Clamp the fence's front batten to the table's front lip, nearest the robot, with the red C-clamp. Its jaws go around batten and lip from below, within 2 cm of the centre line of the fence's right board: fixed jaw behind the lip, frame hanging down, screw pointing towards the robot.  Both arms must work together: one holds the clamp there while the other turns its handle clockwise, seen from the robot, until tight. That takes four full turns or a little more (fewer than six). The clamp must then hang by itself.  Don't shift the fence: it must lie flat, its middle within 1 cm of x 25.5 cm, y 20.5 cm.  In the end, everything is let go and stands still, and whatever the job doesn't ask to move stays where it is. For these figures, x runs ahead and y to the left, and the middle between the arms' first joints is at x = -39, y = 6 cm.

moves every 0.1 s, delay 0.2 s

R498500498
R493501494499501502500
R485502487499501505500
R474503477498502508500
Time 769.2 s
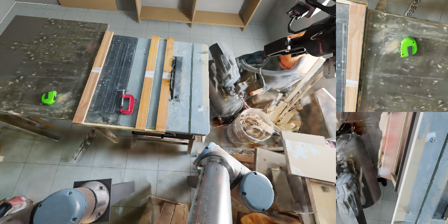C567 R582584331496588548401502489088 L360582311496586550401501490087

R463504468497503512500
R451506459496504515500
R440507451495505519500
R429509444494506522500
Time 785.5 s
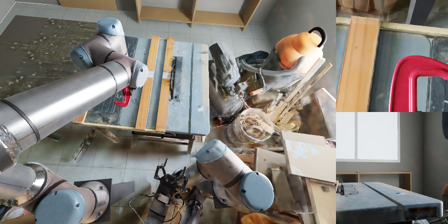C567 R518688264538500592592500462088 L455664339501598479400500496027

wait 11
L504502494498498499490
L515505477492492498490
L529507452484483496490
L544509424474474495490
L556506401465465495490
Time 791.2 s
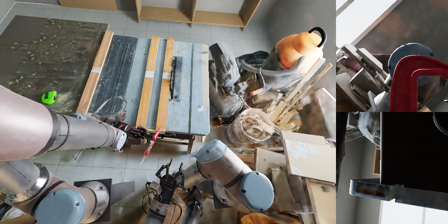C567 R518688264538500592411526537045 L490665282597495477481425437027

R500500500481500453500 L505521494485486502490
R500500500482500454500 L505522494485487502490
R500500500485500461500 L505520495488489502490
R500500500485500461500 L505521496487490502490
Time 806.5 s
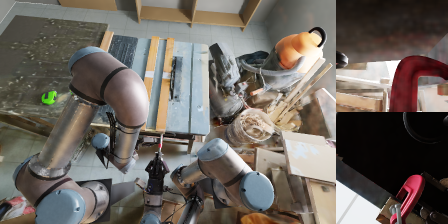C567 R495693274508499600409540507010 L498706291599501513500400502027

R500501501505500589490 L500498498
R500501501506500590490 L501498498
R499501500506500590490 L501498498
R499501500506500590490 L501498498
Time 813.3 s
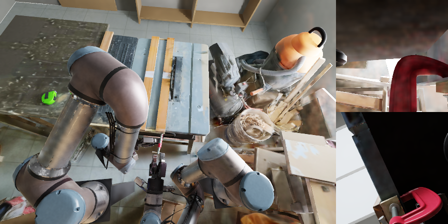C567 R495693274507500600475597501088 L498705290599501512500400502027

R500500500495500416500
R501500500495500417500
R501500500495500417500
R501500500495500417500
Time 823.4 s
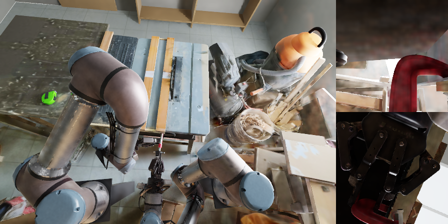C567 R495693275508500600477403502010 L498706290599501513500400502027

R500500501507500610490
R500500501507500611490
R500501501507500612490
R500501500506500592490
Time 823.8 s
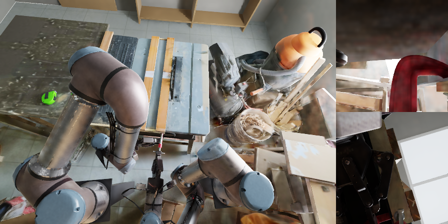C567 R495693275508500600545411496010 L498706290599501513500400502027

R500501500504500572490
R500501500503500552490
R500501500502500532490
R500501500501500516540
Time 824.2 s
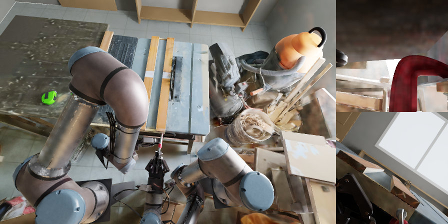C567 R496693275508500600589456493010 L498706290599501513500400502027

R500501500500500505540
R500501500499500481540
R500500500497500459540
R500500501496500440540
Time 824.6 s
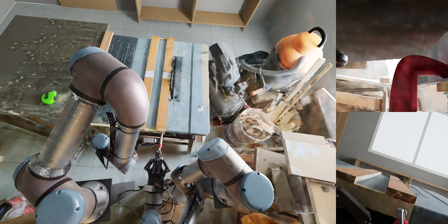C567 R495693275508500600594467493016 L498706290599500513500400502027

R500500500495500429540
R500500500495500422540
R500500500495500420538
R500500500495500418535
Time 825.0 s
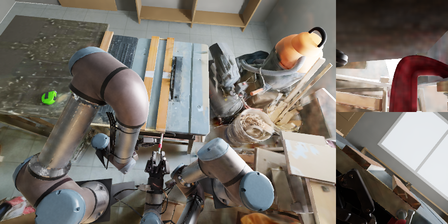C567 R495693275508500600567426495053 L498706290599500513500400502027

R500500500495500418524
R500500500495500417509
R500500500495500417500
R500500500495500417500
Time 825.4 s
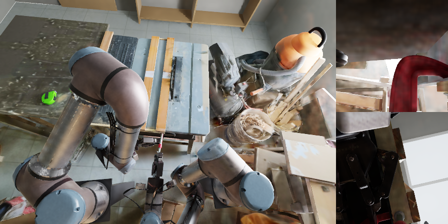C567 R495693275508500600505400499088 L498706290599500513500400502027

R500500500494500417500
R500500500494500417500
R500500500494500417500
R500500500495500417500
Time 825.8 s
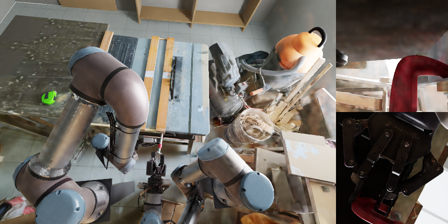C567 R495693275508500600440420504088 L498706290599500513500400502027

R500500500495500417500
R500500500495500417500
R501500500495500417500
R501500500495501417500
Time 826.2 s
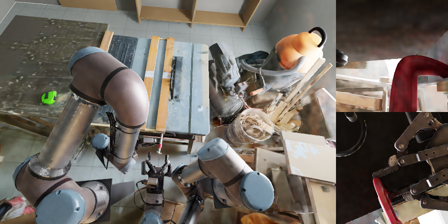C567 R495693275507500600403477507088 L498706290599500513500400502027

R501500500495501417500
R501500500495501417500
R500500500495500417500
R500500500494500417500
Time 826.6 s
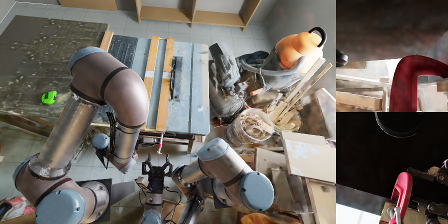C567 R495693275507500600411545507088 L498706290599500513500400502027

R500500500494500417500
R500500500494500417500
R500500500495501418500
R500500500495500418500
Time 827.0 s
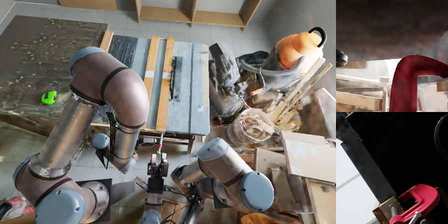C567 R495693275507500600461592503088 L498706290599500513500400502027

R500500500495500418500
R500499500495500417500
R501499500495500417500
R501499500495500417460
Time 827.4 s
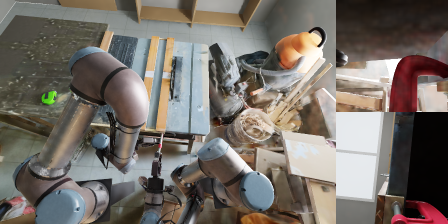C567 R495693275507500600527596498088 L498706290599500513500400502027

R500499500495500417460
R500500500495500417460
R500500500495500417490
R500500500495500417460
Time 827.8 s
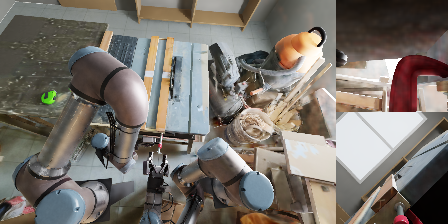C567 R495693275507500600583556494078 L498706290599500513500400502027

R500500500495500417460
R500499500496500436460
R500499500498500456460
R500499500499500475460
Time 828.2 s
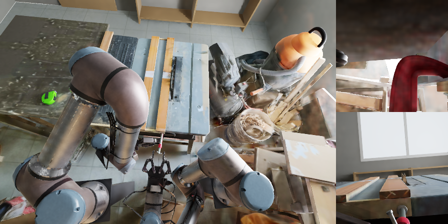C567 R495693275507500600599491493043 L498706290599500513500400502027

R500500500500500488470
R500500500500500494484
R500500500500500497490
R500500500500500499490
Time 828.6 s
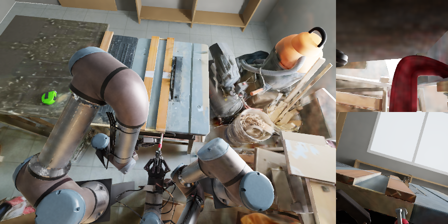C567 R496693275508500600595471493010 L498706290599500513500400502027

R500500500500500499490
hold
hold
R500500500501500520490
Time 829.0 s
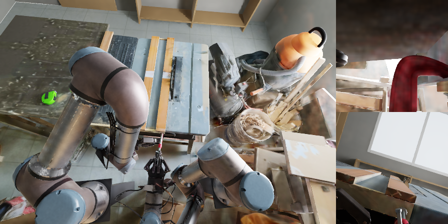C567 R496693275508500600595470493010 L498706290599500513500400502027

R500500500503500540490
R500500500504500559490
R500500500504500571490
R499500500505500577490
R499500500505500580490
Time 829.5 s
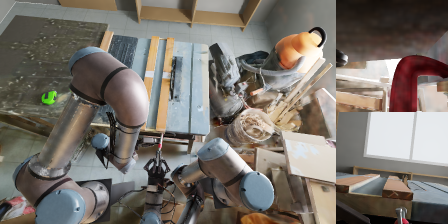C567 R496693275508500600600503492010 L498706290599500513500400502027

R499500500505500582490
R499500500505500583490
R499500499505500583490
R499500499505500583490
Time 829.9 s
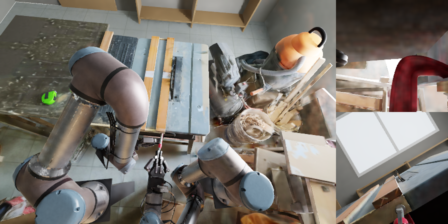C567 R496693275508500600576564494010 L498706290599500513500400502027

R499500499505500583490
R500500499505500584490
R500500499505500584490
R499500499505500584490
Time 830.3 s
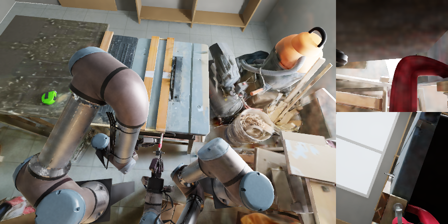C567 R496693275508500600509600499010 L498706290599500513500400502027

R499500499505500583490
R499500500505500583490
R499499500505500583490
R499499500505500583490
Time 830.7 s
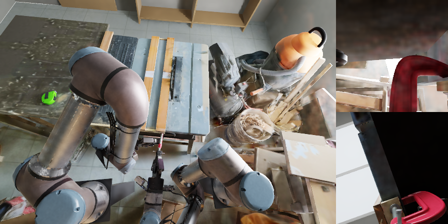C567 R496693275508500600451587504010 L498706290599500512500400501027

R500499500506500583490
R500499499506500583490
R500500499506500583490
R500500499506500583490
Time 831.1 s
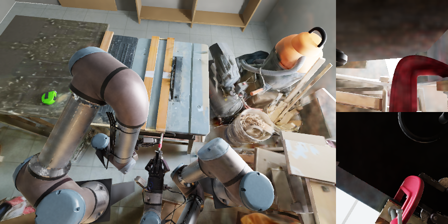C567 R495693275508500600407536508010 L498706290599500512500400501027

R500500499506499583490
R499500499505499583490
R499500500505499583490
R499500500505499583490
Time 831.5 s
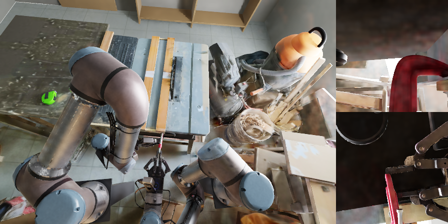C567 R496693275508499600406468508010 L498706290599500512500400501027

R499500500505499583490
R499500500505500583490
R499500500505500583490 L501499501
R499500500505500583490
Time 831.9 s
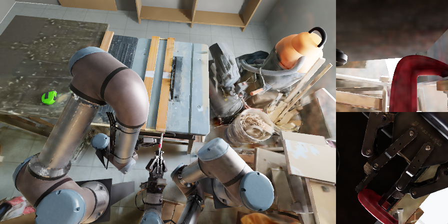C567 R496693275508500600455411503010 L498706290599500512500400501027

R499500499505500583490
R499500499505500584490
R500500499505500584490
R500500499505500584490
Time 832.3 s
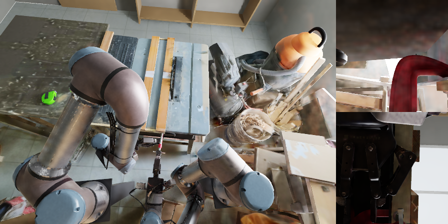C567 R496693275508500600514401499010 L498706290599500512500400502027

R500500499504500564490
R499500499503500544490
R499500499502500525490
R499500499501500513490
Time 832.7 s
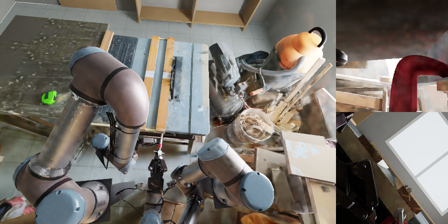C567 R496693275508500600569428495010 L498706290599501513500400502027

R499501500500500506490
R499501500500500503490
hold
hold
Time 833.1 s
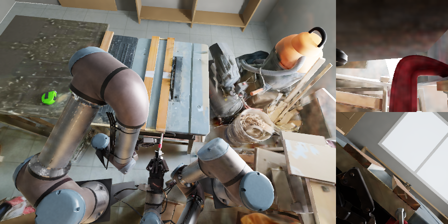C567 R496693275508500600576435494010 L498706290599501513500400502027

R499501499500500501540
R499501499500500501540
R499500499500500501540 L500499501501499500519
R499500498499500501540 L500499501501499500519
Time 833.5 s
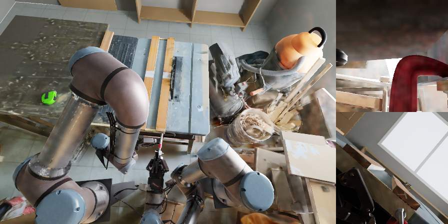C567 R496693275508499600576435494010 L498706290599501513500400502027

R500500496500500500540 L499499501501499500519
R500500494500500500530 L499499502501499500519
R500500490500500500515 L495499502500498500518
R499500488500500500510 L492503499499498500500
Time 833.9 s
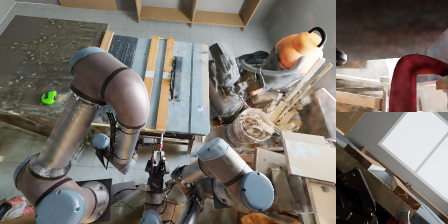C567 R495693275508500600576436494050 L498705291599500513500400500042

R499500488500500500507 L491503499499497500500
R499500488 L489503498499497501500
R499500489 L488504497499496501500
R500500489 L487504497498496501500
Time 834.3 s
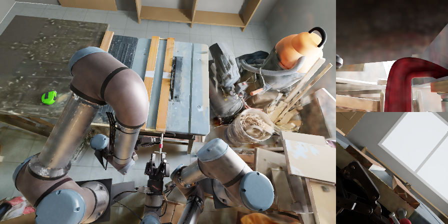C567 R495693272508500600576435494060 L497704291599499515499400500046

R500500490 L487504497499496501500
R500500491 L487504498498497501500
R500500493 L490504498499498501500
R500500494 L491503498499498501500
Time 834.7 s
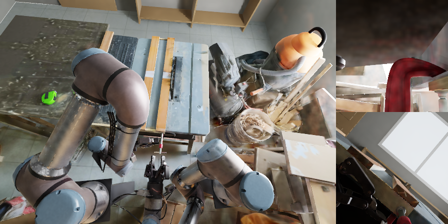C567 R495693269508500600576435494060 L494704290598499518499400500046

R500500495 L491503498
R499500495 L492503497499498501500
R499500495 L492504497
R499500496 L492504497
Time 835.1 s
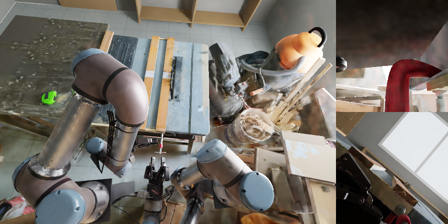C567 R495693268508500600576435494060 L492704290598499519499400500046

R500500496 L493504498498498501500
R500499496 L493504498
R500499497 L493504498
R500499497 L494504498498498501500
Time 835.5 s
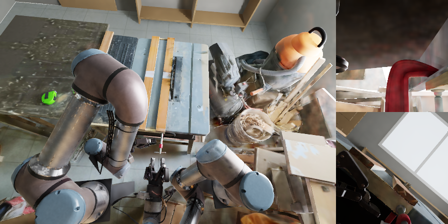C567 R495693267508500600576435494060 L491704290598499520499400500046

R500500497 L494504498
R500500497 L494504498
R500500498 L494504498499498501500
R500500498 L494503499
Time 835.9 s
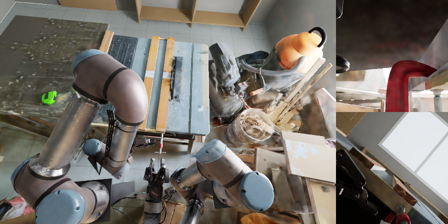C567 R495693266508500600576435494060 L490704290598499521499400500046

R500500498 L494503499
R500500498 L494503499
R500500498 L494504498499498501500
L495504498
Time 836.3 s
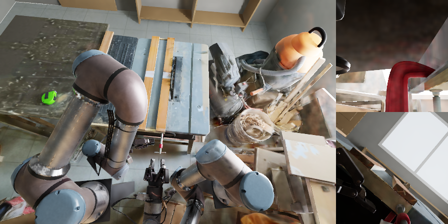C567 R495693266508500600576435494060 L489704290597499522499400500046

L496504498
L497504498
L498504498
L499504498
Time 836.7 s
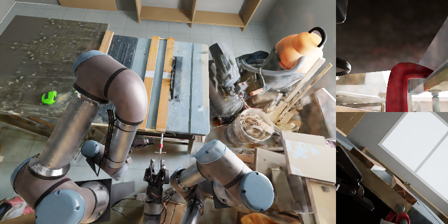C567 R495693266508500600576435494060 L488704290597499524500400500046

L499503498
L499502499
hold
hold
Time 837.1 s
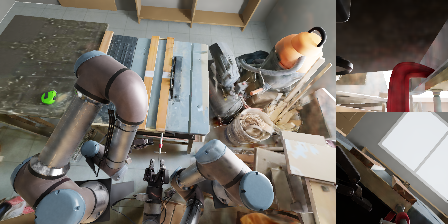C567 R495693266508500600576435494060 L487705289597500524500400501046

hold
hold
hold
hold
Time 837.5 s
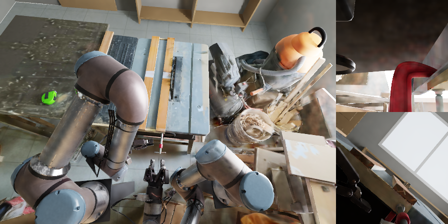C567 R495693266508500600576435494060 L487706289597501524501400501046

hold
hold
hold
hold
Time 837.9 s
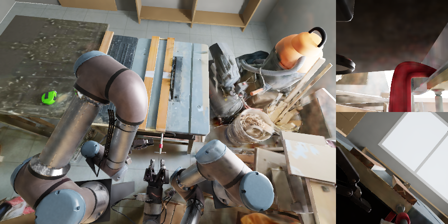C567 R495693266508500600576435494060 L487705289597501524501400501046

hold
hold
hold
hold
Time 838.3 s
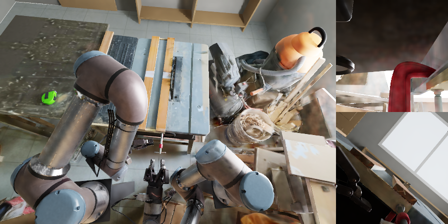C567 R495693266508500600576435494060 L487705289597501524500400501046

hold
hold
hold
hold
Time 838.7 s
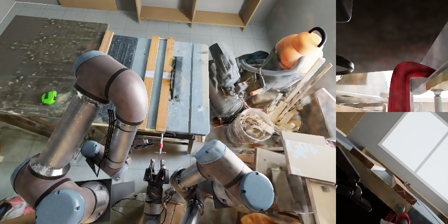C567 R495693266508500600576435494060 L487705289597500524500400501046

done
